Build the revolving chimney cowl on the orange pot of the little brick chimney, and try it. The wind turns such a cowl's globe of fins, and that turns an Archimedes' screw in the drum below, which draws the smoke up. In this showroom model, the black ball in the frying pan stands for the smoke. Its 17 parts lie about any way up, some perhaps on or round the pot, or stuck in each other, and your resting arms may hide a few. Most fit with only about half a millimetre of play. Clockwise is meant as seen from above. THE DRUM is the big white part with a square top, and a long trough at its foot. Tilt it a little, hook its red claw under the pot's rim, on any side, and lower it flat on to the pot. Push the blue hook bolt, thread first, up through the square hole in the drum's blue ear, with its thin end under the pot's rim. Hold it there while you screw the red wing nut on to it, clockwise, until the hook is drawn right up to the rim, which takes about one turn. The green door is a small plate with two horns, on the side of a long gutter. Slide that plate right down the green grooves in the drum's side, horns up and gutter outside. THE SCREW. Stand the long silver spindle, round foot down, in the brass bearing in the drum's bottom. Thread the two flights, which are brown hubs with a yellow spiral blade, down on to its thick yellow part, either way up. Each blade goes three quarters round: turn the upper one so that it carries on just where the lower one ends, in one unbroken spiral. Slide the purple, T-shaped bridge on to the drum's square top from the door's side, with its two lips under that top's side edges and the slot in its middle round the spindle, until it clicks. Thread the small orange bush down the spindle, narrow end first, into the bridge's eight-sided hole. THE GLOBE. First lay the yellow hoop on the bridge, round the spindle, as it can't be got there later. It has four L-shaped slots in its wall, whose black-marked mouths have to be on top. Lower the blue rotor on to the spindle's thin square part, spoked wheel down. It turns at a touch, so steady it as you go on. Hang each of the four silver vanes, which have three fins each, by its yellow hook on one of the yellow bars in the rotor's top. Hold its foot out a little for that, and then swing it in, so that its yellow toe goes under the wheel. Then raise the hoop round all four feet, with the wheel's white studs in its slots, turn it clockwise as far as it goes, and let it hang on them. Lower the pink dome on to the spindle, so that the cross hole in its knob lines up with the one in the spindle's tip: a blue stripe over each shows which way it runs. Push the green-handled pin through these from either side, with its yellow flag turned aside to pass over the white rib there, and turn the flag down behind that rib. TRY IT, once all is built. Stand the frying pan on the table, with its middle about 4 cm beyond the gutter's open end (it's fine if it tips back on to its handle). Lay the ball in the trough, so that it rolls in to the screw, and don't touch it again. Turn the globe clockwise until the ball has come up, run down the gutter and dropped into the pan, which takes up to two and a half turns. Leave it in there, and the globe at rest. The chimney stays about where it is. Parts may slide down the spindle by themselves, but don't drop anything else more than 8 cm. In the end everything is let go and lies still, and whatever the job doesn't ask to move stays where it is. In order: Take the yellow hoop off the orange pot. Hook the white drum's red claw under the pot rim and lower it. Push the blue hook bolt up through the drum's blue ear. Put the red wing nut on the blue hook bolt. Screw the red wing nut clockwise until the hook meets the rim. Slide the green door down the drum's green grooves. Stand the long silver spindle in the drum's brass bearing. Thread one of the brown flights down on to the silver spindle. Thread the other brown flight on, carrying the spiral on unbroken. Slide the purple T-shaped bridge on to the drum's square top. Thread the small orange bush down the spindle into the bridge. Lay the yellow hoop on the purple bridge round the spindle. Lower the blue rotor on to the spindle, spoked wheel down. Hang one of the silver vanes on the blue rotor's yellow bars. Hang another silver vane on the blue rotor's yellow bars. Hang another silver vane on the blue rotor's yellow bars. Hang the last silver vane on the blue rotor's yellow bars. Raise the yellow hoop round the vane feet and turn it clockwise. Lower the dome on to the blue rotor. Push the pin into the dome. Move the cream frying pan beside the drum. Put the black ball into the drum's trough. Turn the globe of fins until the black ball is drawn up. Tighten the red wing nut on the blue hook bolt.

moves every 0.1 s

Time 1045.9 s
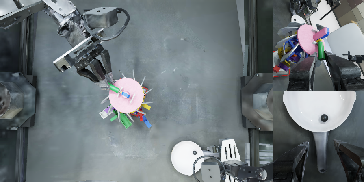C586 R566676207472596496488501599045 L486614263556536426466428440011

R502511504
R501511503
R501512504
R501510504
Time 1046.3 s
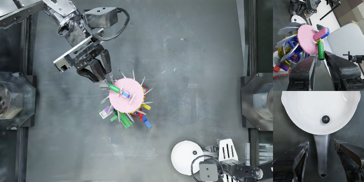C586 R566679206472596496488501599045 L486614263557536426466428439011

R502508506
R502504505
R503504505501501499460
R503504504501500499460
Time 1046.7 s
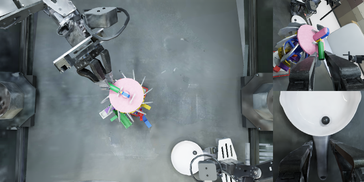C586 R566679206472596496488501599032 L487614263557536426466428439011

R504504505501500499469
R503503504501500499472
R504504505501500499472
R504504505501501499472
R504504505
R504504505
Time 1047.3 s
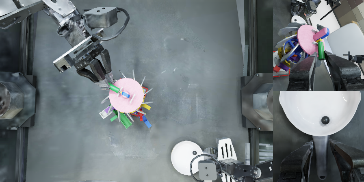C586 R565679206472596496489501599029 L487614263557536426466428439011

R503504504
R503504504
R504504505
R504503505
R503503504
R504504505
R504504505
R503503505
R503504504
R504504505
R504504504
R504504505
R504504505
R504504505
R504504505
R504504505
R504504504
R504504505
R504504505
R504503505
R504503505
R504504505
R504504505
R504503505 L500500501500500500515
R504504504 L500500500500500500515
R504503504 L500501501500500500511
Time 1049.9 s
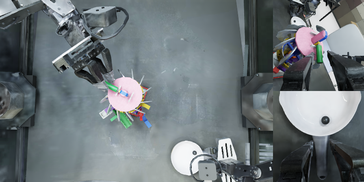C586 R565680206472596496489501599029 L487613263557534426465428440023

R504503505 L500503501
R504503505 L499503501
R504504505 L499504501
R504504505 L500504501
R501497503 L495500507
R500492502 L489496513
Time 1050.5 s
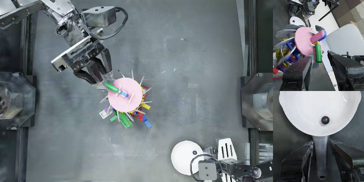C586 R566679207473596497489500599029 L486612263557534425464428441023

R496487500500502500490 L484494516503500503500
R492485497 L483493518504499504500
R487483494498504501490 L479498510507500507500
R485485494499505501490 L476502504509500508500
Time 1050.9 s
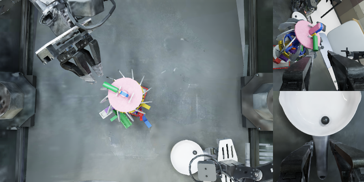C586 R564676207473596498492500600029 L479609266555540427467430437023

R479485493499508501490 L471508497513501510500
R476487492500509501490 L468515492516501512500
R470490492500511500490 L464520491519500513500
R466491492500512500490 L462524490521500514500
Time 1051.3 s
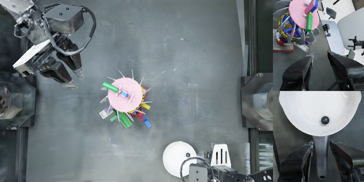C586 R556672205473596502503499600029 L468612264549559436474441424023

R463493494499513501490 L461526494523499513500
R462494494499513501490 L461527498524498512500
R461495495500513501490 L461526505524497511500
R460496496500514501490 L461525509524496510500
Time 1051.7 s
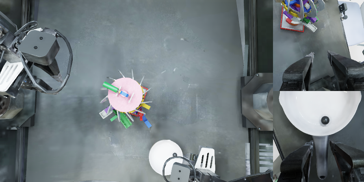C586 R543672203474596506519499598029 L454618262543580458481462409023

R461497498500513501490 L463523513524495508500
R462496498499513501490 L464521516525495507500
R465497501500512501490 L467519520524495506500
R467496501499511502490 L469516522523495505500
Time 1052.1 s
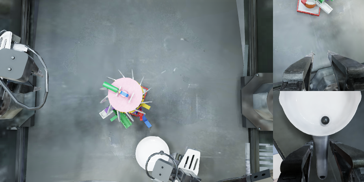C586 R532673204475596511533498594029 L441622266542590485487489401023

R470497501500510502490 L473514523521495503500
R472497502500509502490 L477512523519495502500
R475496502499508502490 L481510521516495502500
R478496502499507502490 L484509519514495502500
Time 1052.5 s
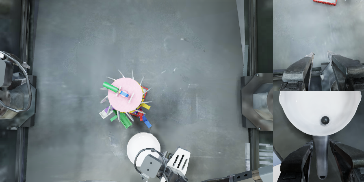C586 R524674205476596514543498590029 L432623272543590506492511401023

R479495502499506502490 L488508517512496502500
R481496502499506502490 L491507516511497502500
R487495500499504501490 L495507513507497503500
R492494499 L499507509503498504500
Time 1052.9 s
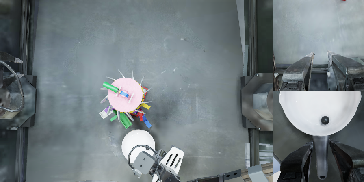C586 R520675206477596515548497588029 L429623275544588516494521402023

R495493499 L501508507501499504500
R496493498 L501507506501498503500
R496493499 L501507506501498504500
R495493499 L502506506501498504500
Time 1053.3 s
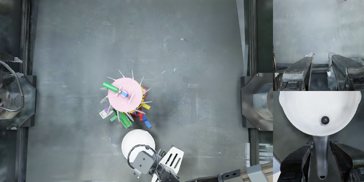C586 R519675206478596515548497588029 L429624275544588517494522403023

R496493498 L502507506501499504500
R496494498 L502507506500498504500
R496493498 L502507506500498504500
R496493498 L502507507501498504500
R496493498 L502507507501498504500
R495493498 L502507506500498504500
R497494499 L502506506500499503500
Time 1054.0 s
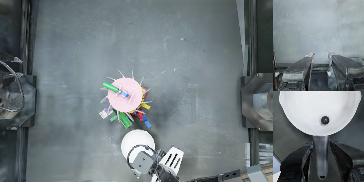C586 R519674206478596515548498588029 L429624275544588517494522403023

R497494499 L502506506500499503500
R497494499 L502506507501498504500
R497494499 L501507507501498504500
R497495499 L502507507500498504500
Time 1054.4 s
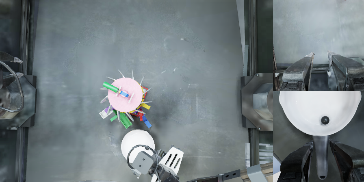C586 R519674206477596515548498588029 L429624275544588517494522403023

R497494499 L502507506500498504500
R497494499 L502507507501498504500
R498496499 L502507507501498504500
R498495499 L502506507500498504500
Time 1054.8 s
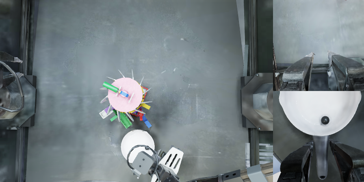C586 R519674206477596515548498588029 L429624275544588517494522403023

R498495499 L502506506500498503500
R498495500 L502507506500498503500
R498495499 L502507507501498504500
R497495499 L502507508501498504500
R497495499 L502507507501498504500
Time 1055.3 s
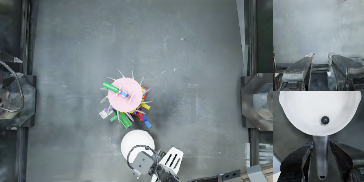C586 R519674206477596515548498588029 L429624275544588517494522403023

R498496499 L502507506500499504500
R498495499 L502507506500499503500
R498498504 L502507507500498504500
R498500509500499502490 L502507508501498504500
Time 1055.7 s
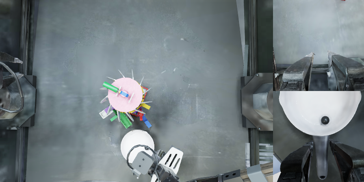C586 R519674206477596515548498587029 L429624274545588516493521403023

R498504513 L501507507501498504500
R500505515 L502507507501498504500
R500504515 L502507507501498504500
R501504513 L502508507500498504500
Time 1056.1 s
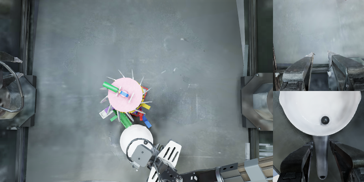C586 R518677210476596515548498587029 L429624275544588517494522403023

R501503510 L503507506500498503500
R501501509 L502507506500498504500
R502500508 L502507507501498504500
R502499507 L502507507501498504500
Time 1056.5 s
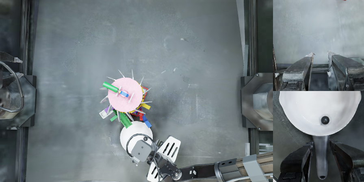C586 R518679213476596515548498587029 L429624275544588517494522403023

R502498507 L502507507500498504500
R502498507 L502507506500498504500
R502498508 L502507506500498504500
R503499507 L502507506501498504500
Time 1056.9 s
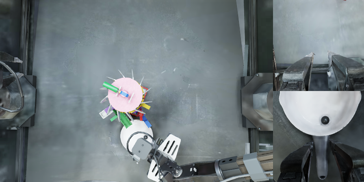C586 R518679214476596515548499588029 L429624275544588517494522403023

R502498505 L502507507501498504500
R502497504 L502506507500498503500
R502498505 L502506506500499503500
R502498505 L502507506500498504500
